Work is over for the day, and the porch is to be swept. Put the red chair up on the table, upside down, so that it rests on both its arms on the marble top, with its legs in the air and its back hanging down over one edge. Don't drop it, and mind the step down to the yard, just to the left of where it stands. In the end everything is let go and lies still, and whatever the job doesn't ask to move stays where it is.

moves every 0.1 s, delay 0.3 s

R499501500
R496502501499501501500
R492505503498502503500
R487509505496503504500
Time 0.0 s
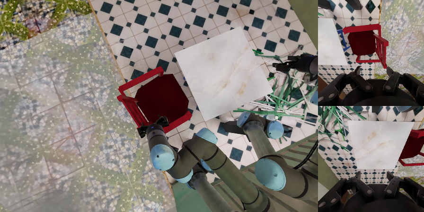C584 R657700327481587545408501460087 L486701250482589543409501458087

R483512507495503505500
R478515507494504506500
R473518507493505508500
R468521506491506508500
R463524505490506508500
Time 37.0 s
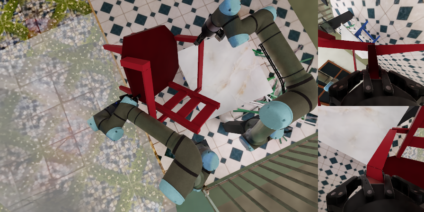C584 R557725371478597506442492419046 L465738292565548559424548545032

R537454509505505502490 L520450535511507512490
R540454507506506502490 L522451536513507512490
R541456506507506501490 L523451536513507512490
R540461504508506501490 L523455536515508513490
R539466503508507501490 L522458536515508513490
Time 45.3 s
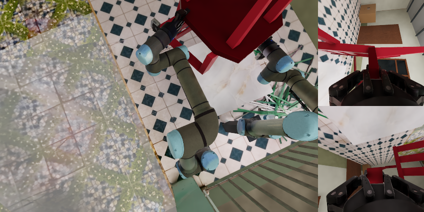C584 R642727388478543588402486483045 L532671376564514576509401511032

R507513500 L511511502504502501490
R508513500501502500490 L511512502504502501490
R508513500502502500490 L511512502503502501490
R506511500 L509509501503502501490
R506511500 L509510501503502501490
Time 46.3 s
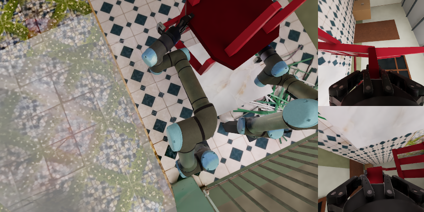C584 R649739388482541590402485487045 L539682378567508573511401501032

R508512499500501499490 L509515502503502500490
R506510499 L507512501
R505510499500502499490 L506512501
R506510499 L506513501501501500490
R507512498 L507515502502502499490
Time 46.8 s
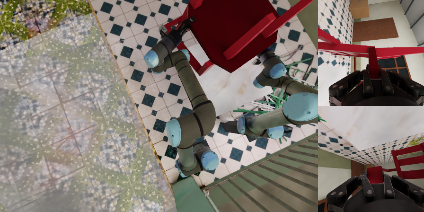C584 R652745387484541590402486490045 L542688379569505572511401497031

R507511498500501499490 L507515502
R506512498 L506515502
R506512498500501499490 L507514501501501500490
R506512498500501499490 L506515501502502499490
R505509498 L505512501
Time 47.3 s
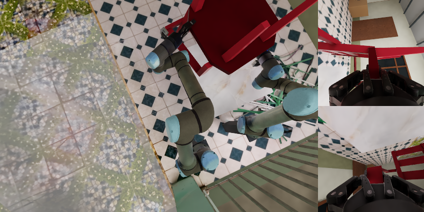C584 R655750386487542590401487492045 L544695379570503571510401495031

R505509498499501499490 L505513502
R506510498 L506513501
R506512498499501499490 L506516502501501499490
R506512498 L506515502
R506511498499502499490 L505515502501502499490
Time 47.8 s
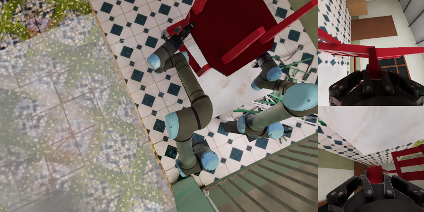C584 R658755385489543590401488493045 L546701380572502570509401493032

R506511498 L506514502
R506511497 L506515502501502499490
R505510498500501499490 L505512501
R505510498 L504513501
R505510498499501499490 L505513501501501500490
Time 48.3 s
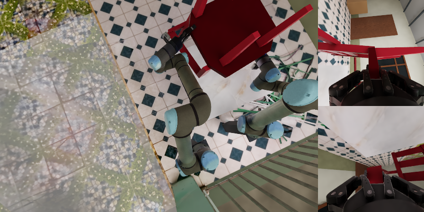C584 R661761384492545589401490496045 L548708381573500569507401492032

R506511497499501499490 L505515502501501499490
R506510497 L505515502
R506511498499501499490 L505515502501501499490
R506512498499501499490 L505515502
R505512498499501499490 L504515503501501499490
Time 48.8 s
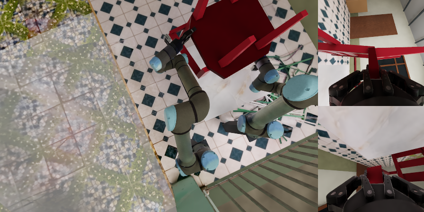C584 R663765383494546589400491497046 L550715382574498568506401491032

R505509498499501499490 L504512502
R505509498 L504512502501501499490
R505509497499501499490 L504513501
R506511497499501499490 L505515502501502499490
R506511497499502499490 L504515502
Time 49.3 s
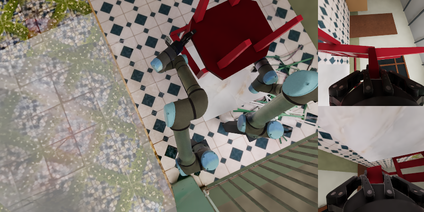C584 R666770382496547588400493499046 L552722383574497567504401491032

R506512498499501499490 L505515502500502499490
R506512497499501499490 L505515501
R506511498498501499490 L505515502500501499490
R505509498 L504512502
R505509498499501499490 L504512502501501499490
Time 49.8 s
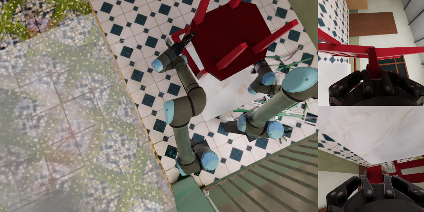C584 R668776381498549587400494501046 L554729384576495565502400490032

R504510498 L504512502
R505511497499501499490 L504515502500501499490
R505511497499501499490 L504515502
R505511497498502499490 L504515502500501498490
R505512498 L504515502
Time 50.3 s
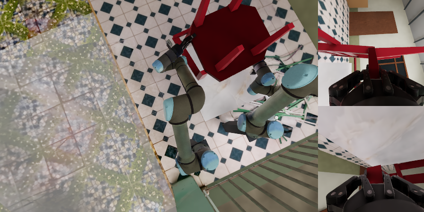C584 R670780380500551586400496502046 L555735384577494564501400490032

R505511498499501499490 L504514502
R505509498 L504512502
R504508498499501499490 L503511502
R503508498 L503510502501500499490
R503509499 L502510501
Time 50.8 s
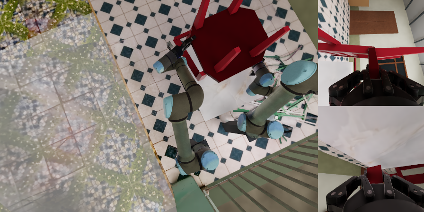C584 R672785379502552585400498504046 L557742385577493563498400491032

R503508499 L502508501
R502507500500500499490 L502508501
R502505500 L502507501500501500490
R502505500 L501506501
R502504499499501500490 L502505500
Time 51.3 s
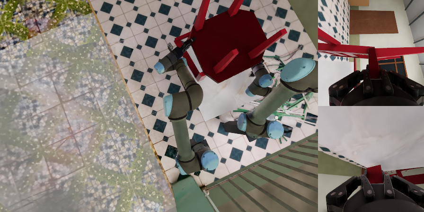C584 R674789378503553584400498505047 L558747386577492563497400491032

R502505499 L501505500
R502504499 L502504500
R502503500 L501504500
R502502500 L501503501
R502503500 L501504501
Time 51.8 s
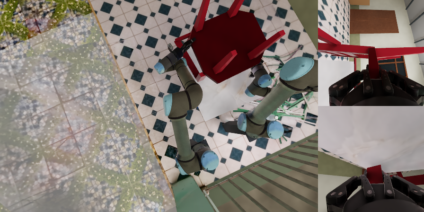C584 R675792378504554584400499506046 L558750386578492563497400491032

R501502500 L501503501
R501502500 L500503500
L500502500
R501501501 L500502500500500499490
R501501501 L501502501
